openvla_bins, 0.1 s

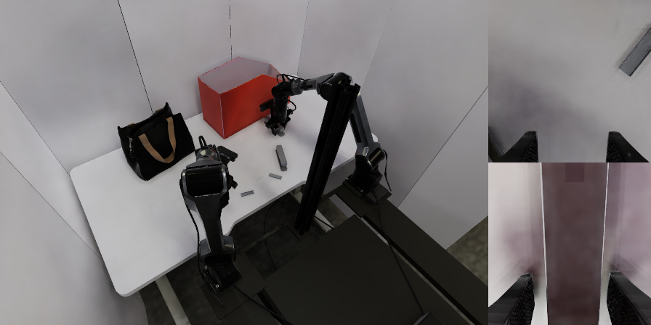R 152 -146 1380, 2 64 77, 78 -49 39, 44. L -76 78 1102, 15 46 88, 82 44 -37, 39. Camera 992, 0 -63 -78

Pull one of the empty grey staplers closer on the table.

128 128 128 129 128 128 111 128 128 128 128 128 128 100
